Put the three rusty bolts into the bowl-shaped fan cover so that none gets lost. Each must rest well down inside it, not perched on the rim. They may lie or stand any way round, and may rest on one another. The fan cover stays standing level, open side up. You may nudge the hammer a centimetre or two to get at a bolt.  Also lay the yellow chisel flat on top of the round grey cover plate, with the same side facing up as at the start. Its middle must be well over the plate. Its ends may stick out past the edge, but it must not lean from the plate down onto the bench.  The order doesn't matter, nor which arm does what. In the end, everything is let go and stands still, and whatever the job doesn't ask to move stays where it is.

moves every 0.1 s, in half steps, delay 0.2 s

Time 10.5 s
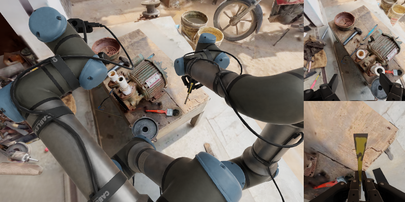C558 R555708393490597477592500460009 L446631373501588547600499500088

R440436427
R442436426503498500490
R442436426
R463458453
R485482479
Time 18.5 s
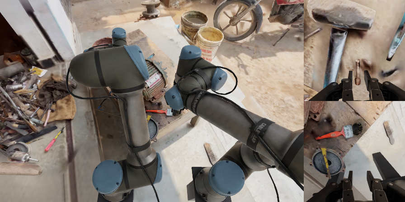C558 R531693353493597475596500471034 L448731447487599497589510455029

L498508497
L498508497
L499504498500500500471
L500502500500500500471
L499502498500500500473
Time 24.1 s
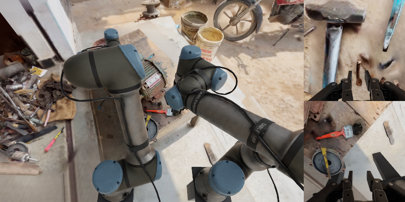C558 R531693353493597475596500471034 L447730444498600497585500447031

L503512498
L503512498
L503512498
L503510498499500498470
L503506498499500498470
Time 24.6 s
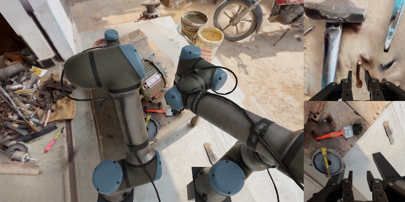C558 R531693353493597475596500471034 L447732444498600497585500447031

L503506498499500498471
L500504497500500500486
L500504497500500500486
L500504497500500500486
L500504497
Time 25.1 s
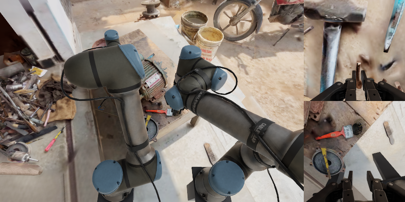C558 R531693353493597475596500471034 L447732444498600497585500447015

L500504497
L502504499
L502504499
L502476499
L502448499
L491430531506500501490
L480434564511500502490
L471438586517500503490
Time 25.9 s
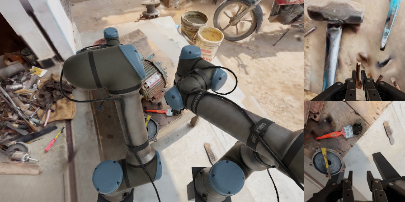C558 R531693353493597475596500471034 L447727444498600497585500447015

L469444584517500503490
L468444582517500503490
L469444584516500501490
L469442584516500501490
L469444584516500501490
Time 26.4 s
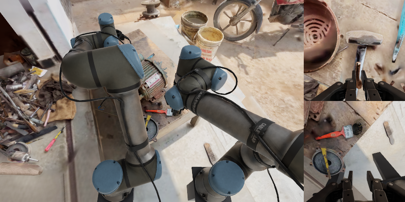C558 R531693353493597475596500471034 L440712462496599510585509448015

L480466551511500502490
L492490520
L502504499
hold
L492514516
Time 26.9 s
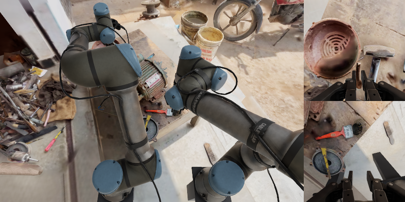C558 R531693353493597475596500471034 L436703475495598518585514449015

L469548550
L440592588504500499490
L422626604
L425630594506500501490
L445600564
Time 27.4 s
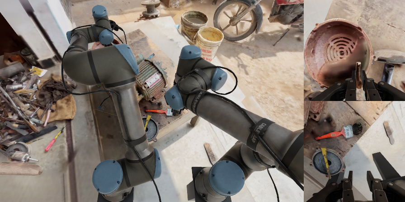C558 R531693353493597475596500471034 L429713485495598520585515449015

L474550529
L493514507
hold
hold
hold
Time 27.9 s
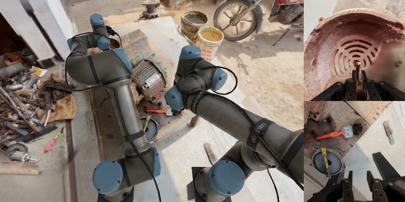C558 R531693353493597475596500471034 L420728495495597522585516449015

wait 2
L500502500500500500514
L500500500500500500513
L500500500502500499513
hold
L501474492
L501446487
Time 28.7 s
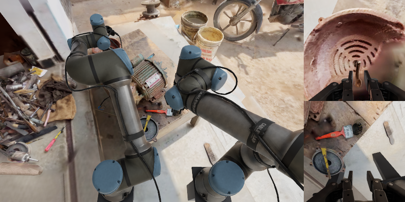C558 R531693353493597475596500471034 L420729495495597522585516449028

L518426457492498499509
L532426432485498496509
L544426414478498494509
L545426415480500492500
L546426417478498494500
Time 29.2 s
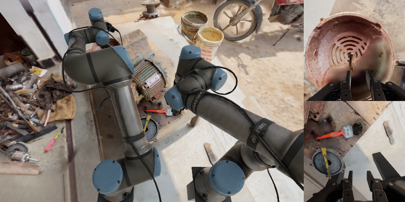C558 R531693353493597475596500471034 L424717487497599516585511449037

L547426414479498495500
L530452446488500497500
L512478476
hold
hold
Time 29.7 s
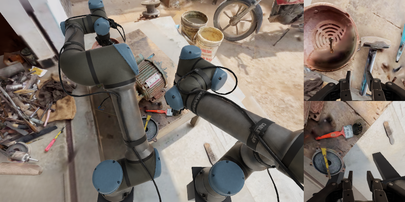C558 R531693353493597475596500471034 L433703470501600502586500449037

L507510485497498500500
L532542445486498498500
L561578389474498494500
L585600342464500491500
L588600322461500491500
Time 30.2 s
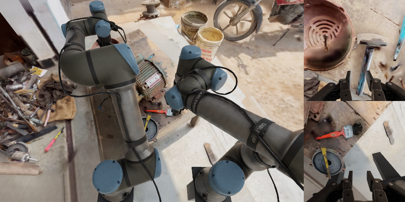C558 R531693353493597475596500471034 L436708464502600497586496450037

L579582336465500493500
L554552384476500495500
L524522445489500498500
L507504485
hold
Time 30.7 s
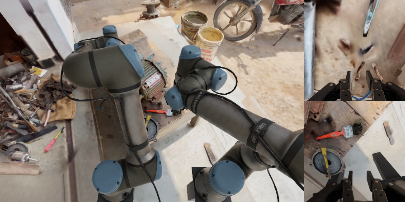C558 R531693353493597475596500471034 L452726431508596472586479453037

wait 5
L502504499502500499500
L502508499504498499500
L502512496
L500510497
L500508497502498499500
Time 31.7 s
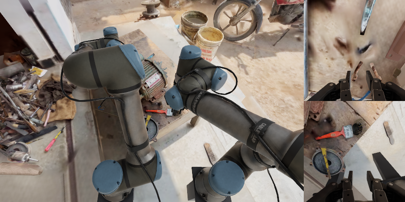C558 R531693353493597475596500471034 L453727430508596473586479453037

L500508497
L499508496502496499500
L499506498
L499504498502498499500
L500504497
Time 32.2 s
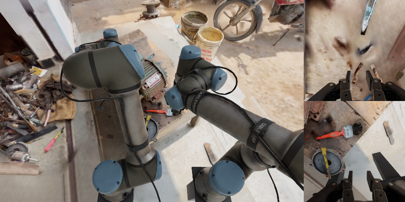C558 R531693353493597475596500471034 L453729430509596474586480454037

L500506497503498498500
L500506497
L499506498
L499504498
L499504498502498499500
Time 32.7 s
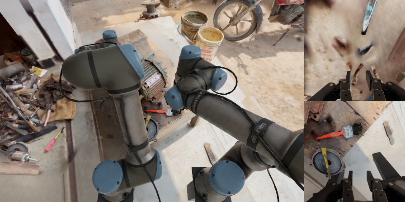C558 R531693353493597475596500471034 L453730429510596476587479454037

L500506497
L500506497
L499502498502498499492
L499502498500498500492
L499500498500498500464
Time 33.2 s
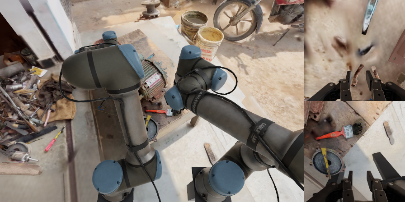C558 R531693353493597475596500471034 L454731429511597476587479455037

L500500500500500500471
L500500500500500500473
L500500500500500500488
L500500500500500500488
L500500500500500500488
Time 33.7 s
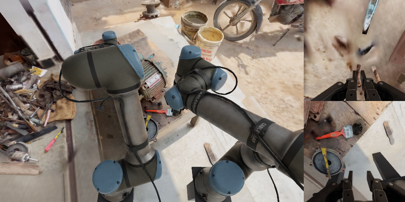C558 R531693353493597475596500471034 L453731429511597477587479456012

L496472505
L494444512
L481428546510496500490
L470432571518492501490
L463436589523488501490
L463434589524488502490
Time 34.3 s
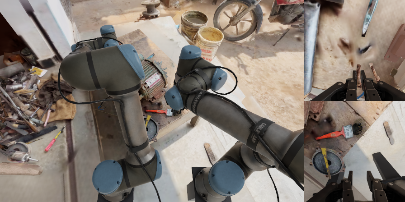C558 R531693353493597475596500471034 L452722434511597479588481456012

L463434591524490502490
L463438589524490502490
L463438589523488501490
L463440589523488501490
L461438590521488502490
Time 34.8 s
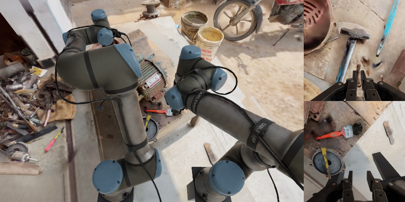C558 R531693353493597475596500471034 L444707454510599499592490461012

L461438590522490504490
L476462555514492502490
L489486523507496500490
hold
hold
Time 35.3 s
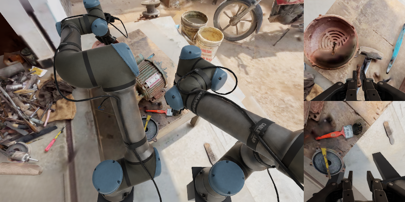C558 R531693353493597475596500471034 L437695472508599515594497467012

L492518516
L476562555503498500490
L458618599506498501490
L450658618507496500490
L454660607507496500490
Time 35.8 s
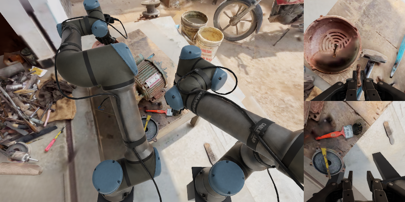C558 R531693353493597475596500471034 L434701478508598516595498468012

L468620572
L485560533
L493516507
hold
hold
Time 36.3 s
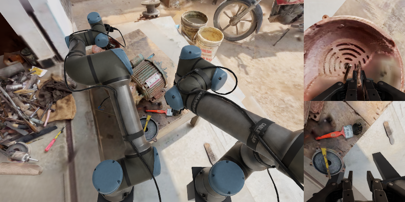C558 R531693353493597475596500471034 L427727495508598520595499470012

hold
hold
L500500500500500500514
L500500500500500500513
L502500499500500500513
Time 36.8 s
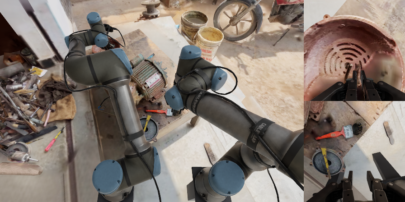C558 R531693353493597475596500471034 L427727495508598520595499470012

L502498499
L498472494
L497444490
L512428462488494501509
L529434434476488500509
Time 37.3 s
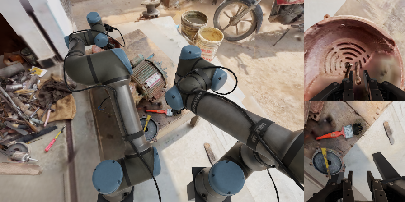C558 R531693353493597475596500471034 L427725495508598520595499470026

L542436418468482501509
L543434419468482501500
L542432422468482501500
L542434422468484501500
L542434422468484501500
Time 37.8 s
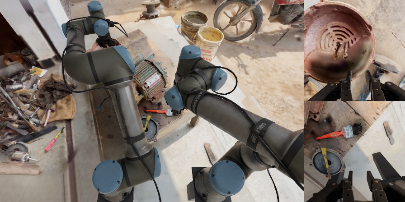C558 R531693353493597475596500471034 L433710479506600501598494481034

L543434419468484501500
L528456450478490501500
L512478479491496501500
hold
hold
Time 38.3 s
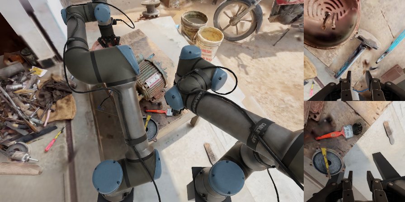C558 R531693353493597475596500471034 L441698464507598480599491493034

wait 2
L513518483494496499500
L536560444475484496500
L569606391452470495500
L590632348432460498500
L596626329425458502500
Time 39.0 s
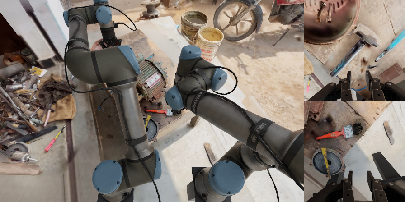C558 R531693353493597475596500471034 L445704458509595471600490500034

L582596344432464505500
L556558390454478504500
L525526450478490504500
L506508488494498502500
hold
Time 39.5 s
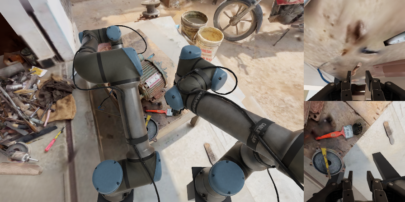C558 R531693353493597475596500471034 L462726426520573435596499529034

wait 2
L502504496
L504508492
L505510489
L501506492
L501504492
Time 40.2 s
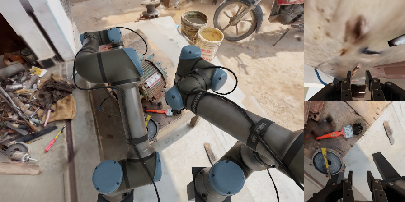C558 R531693353493597475596500471034 L463727425520572433596501530034

L503504493
L501504494
L501504494
L501504494
L502502496
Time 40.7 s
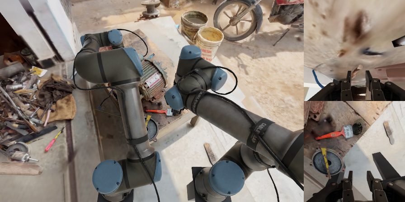C558 R531693353493597475596500471034 L463729423520572433596501529035

L500502497
L500502497
L502502496
L502500496
L502500496
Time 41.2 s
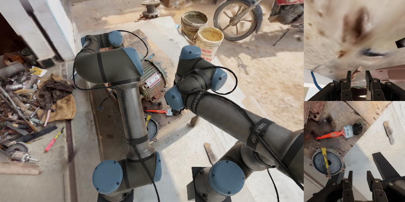C558 R531693353493597475596500471034 L463730422520572433596501529035

L500502497
L500502497
L502502496
L502500496
hold
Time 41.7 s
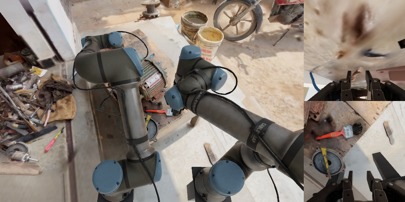C558 R531693353493597475596500471034 L464731421520572433596501529035

L500498500502500499492
L500498500502500499492
L500498500500500500466
L500498500500500500474
L498498501500500500475
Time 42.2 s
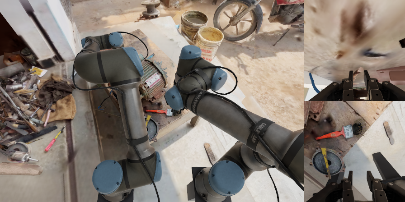C558 R531693353493597475596500471034 L464731421520572434596500529026

L500500500500500500490
L500500500500500500490
L500500500500500500490
L492472526
L483444552
L475438565508486501490
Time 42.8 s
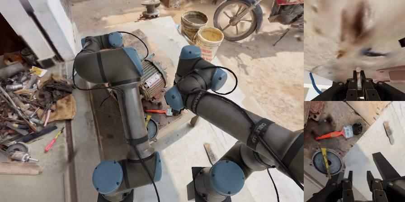C558 R531693353493597475596500471034 L464730421520572433596500529011

L473454554517470503490
L469462550522460504490
L470458551525460504490
L469458552525462504490
L469458550525462504490
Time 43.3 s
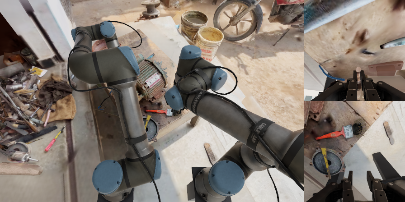C558 R531693353493597475596500471034 L458719434529578445589498545011

L468460551522462504490
L469460550522460504490
L469458552522460504490
L469458552525462504490
L469458552525462504490
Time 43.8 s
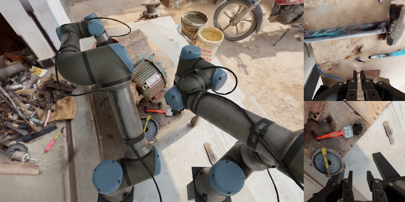C558 R531693353493597475596500471034 L452711446540587472572490569011

L468458551525462504490
L468456551522460504490
L468458551522460504490
L468458551522460504490
L468458551525462504490
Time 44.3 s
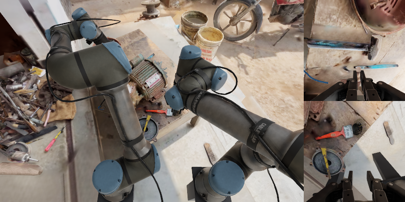C558 R531693353493597475596500471034 L445702458541591502549477584011

L478472531517476503490
L489486513507490500490
L497496500
hold
hold
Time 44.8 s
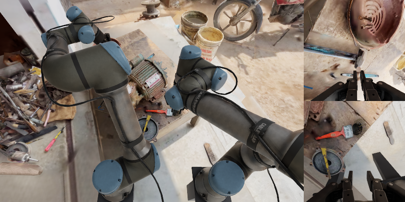C558 R531693353493597475596500471034 L440696465537591521532467589011

L490512520501494502490
L467542571506482501490
L442584634511468502490
L429620671516458498490
L427634669518454497490
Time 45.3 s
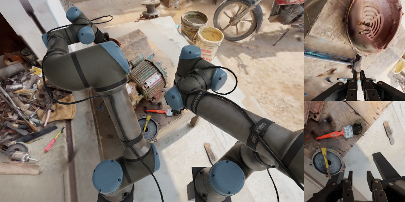C558 R531693353493597475596500471034 L436700473535590525526465590011

L442624641516460495490
L463586591512472496490
L486542542505488496490
L499510508
hold
